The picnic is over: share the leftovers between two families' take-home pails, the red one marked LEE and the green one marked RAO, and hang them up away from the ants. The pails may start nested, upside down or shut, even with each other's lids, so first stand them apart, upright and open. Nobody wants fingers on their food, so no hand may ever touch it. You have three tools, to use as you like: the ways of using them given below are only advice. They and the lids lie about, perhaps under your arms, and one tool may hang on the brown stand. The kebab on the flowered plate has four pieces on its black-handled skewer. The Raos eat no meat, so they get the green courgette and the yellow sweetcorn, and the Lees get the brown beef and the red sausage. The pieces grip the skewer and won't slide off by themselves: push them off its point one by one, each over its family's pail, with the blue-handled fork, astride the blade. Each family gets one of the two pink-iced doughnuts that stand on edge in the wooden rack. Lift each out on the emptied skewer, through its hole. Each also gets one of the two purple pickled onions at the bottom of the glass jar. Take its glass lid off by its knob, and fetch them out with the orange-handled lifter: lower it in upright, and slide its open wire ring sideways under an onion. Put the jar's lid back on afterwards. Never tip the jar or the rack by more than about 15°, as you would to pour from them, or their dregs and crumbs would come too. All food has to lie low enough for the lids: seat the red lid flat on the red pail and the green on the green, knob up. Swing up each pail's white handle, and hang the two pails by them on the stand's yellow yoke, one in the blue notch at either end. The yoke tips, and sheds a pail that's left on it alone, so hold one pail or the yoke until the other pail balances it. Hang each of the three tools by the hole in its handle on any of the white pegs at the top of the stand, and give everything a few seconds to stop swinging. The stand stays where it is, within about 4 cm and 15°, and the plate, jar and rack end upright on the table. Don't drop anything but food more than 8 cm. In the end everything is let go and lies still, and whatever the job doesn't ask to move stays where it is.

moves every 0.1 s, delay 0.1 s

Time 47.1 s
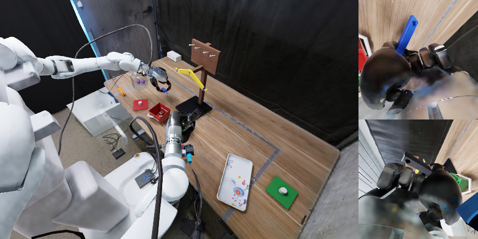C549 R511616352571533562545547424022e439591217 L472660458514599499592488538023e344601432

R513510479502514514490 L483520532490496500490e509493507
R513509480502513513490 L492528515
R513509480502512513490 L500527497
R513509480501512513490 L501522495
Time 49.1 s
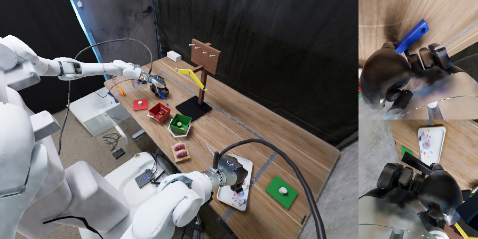C549 R542638305523597507409525465022e432601222 L468683466515598487590492543023e352603431

R508501493501505504490
R504498498
hold
hold
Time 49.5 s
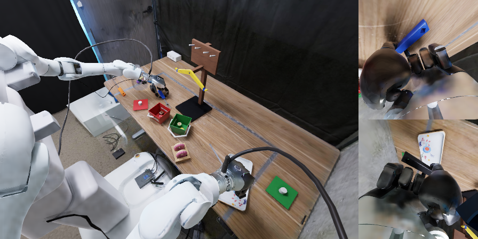C549 R544639303520598507407521470022e434602223 L468683466514598487590492543023e351603432

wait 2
L500485500
L500470500501500500490
L510452511508506497490
L518443520515511495490
L526440528520514493490
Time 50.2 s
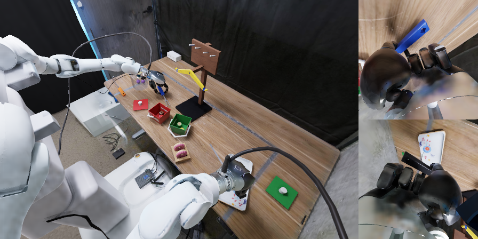C549 R544638303520598507407521470022e434602223 L468672468514599493592490538023e350599434

L529443529523516492490
L528445524524517493490
L525444519524517493490
L524442511523518493490
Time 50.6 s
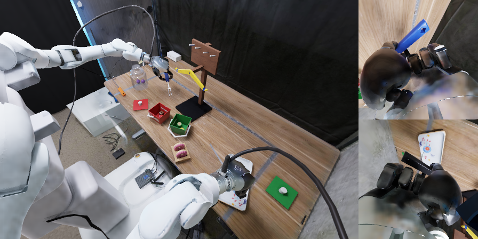C549 R544638303520598507407521470022e434602223 L479647480526593525596472505023e355590441

L523442506523518493490
L521443500524518493490
L518445494524518493490
L515450488524518493490
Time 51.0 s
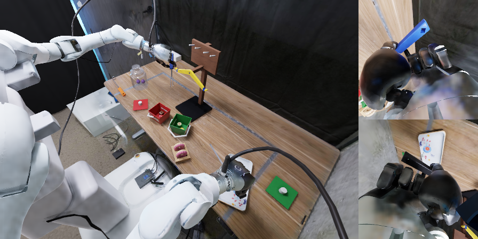C549 R544638303520598507407521470022e434602223 L486628482541580545591468474023e356582444

L513453485523518493490
L509458481523519493490
L506461479524519493490
L502468478524518493490
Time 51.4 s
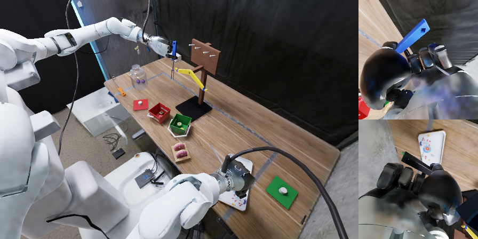C549 R544638303520598507407521470022e434602223 L490611478560557556577475442023e353576446

L500472477523518493490
L500480475523518494490
L502485473523518494490
L518495466512511497490
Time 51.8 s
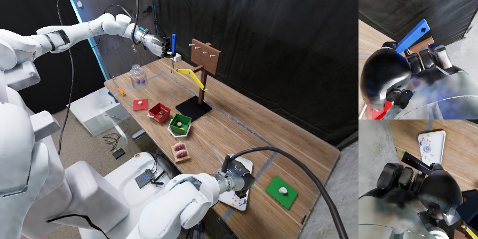C549 R544638303520598507407521470022e434602223 L490600470578530554558494419023e348573446

L532502462503504499490
L535502461
L530502466
L523501474
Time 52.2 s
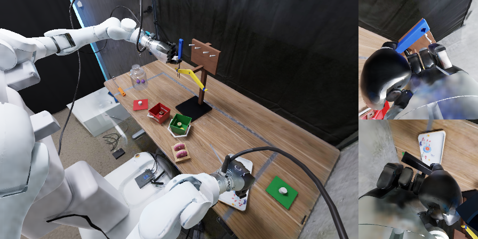C549 R544638303520598507407521470022e434602223 L500602457582525551553499415023e354577446

L518500478
L512499485
L508498488
L504498494
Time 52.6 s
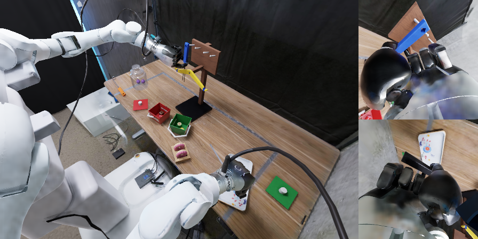C549 R544638303520598507407521470022e434602223 L507603450582525551553499415023e360579446

L502497496
L502497498
L502497498
L501497498
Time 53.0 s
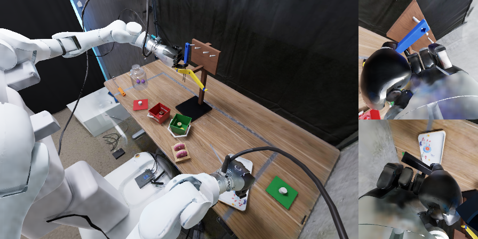C549 R544638303520598507407521470022e434602223 L507603449582525551553499415023e360579446

L501498498
L501498498
L501498499
hold
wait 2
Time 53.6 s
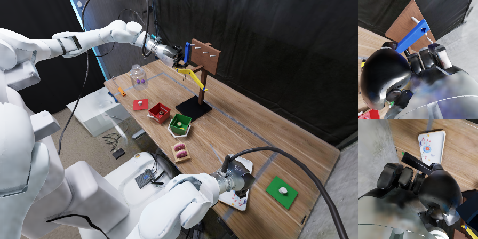C549 R544638303520598507407521470022e434602223 L507602449582525551553499415023e360579446

hold
L501500503
L503501505500500498490
L502501505
L502503504
L504502504
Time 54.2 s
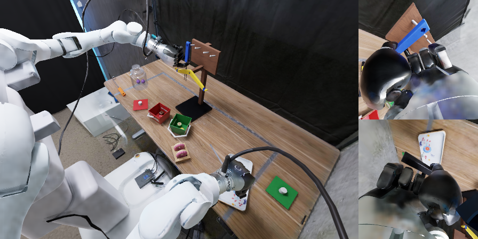C549 R544638303520598507407521470022e434602223 L508602451583523551553498415023e361580446

L505502504
L505501504
L503500503
hold
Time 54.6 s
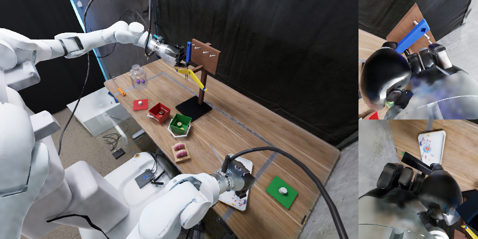C549 R544638303520598507407521470022e434602223 L510603452583523551553498415023e363580446

hold
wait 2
L502501502
L505501503
L504500503
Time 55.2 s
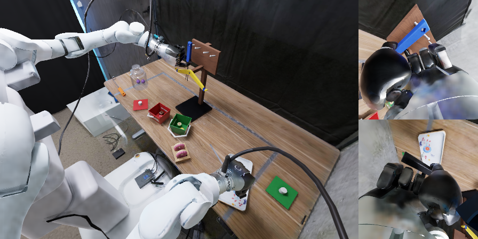C549 R544638303520598507407521470022e434602223 L511603453583523551553498415023e363580446

L504500503
L505501504
L505501504
L502500502
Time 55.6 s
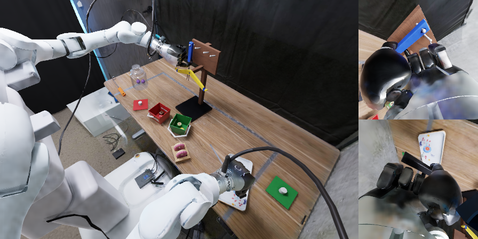C549 R544638303520598507407521470022e434602223 L513603454583524551553498415023e365580446

hold
hold
hold
L500499500500500500504
hold
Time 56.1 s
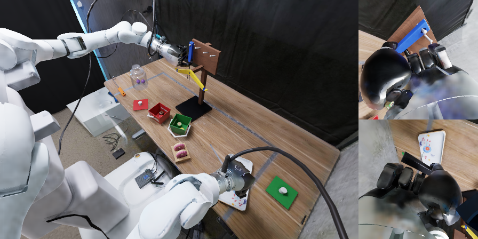C549 R544638303520598507407521470022e434602223 L513603454583524551553498415023e366580446

hold
hold
hold
L500500500500500500514
L500500500500500500505
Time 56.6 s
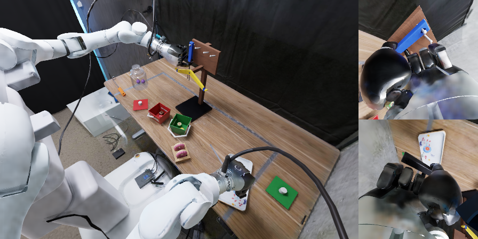C549 R544638303520598507407521470022e434602223 L513603454583524551553498415023e366580446

hold
hold
hold
hold
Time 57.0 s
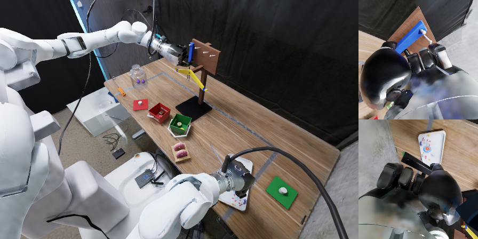C549 R544638303520598507407521470022e434602223 L513603454583523551553498415025e366580446

hold
L500501500500500500513
L500501500500500500513
L500501500500500500506
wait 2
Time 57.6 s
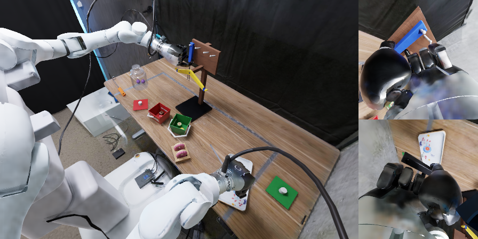C549 R544638303520598507407521470022e434602223 L513603454583523551553498415034e365580446

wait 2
L491497493
L482493486
L470488477
L463485471
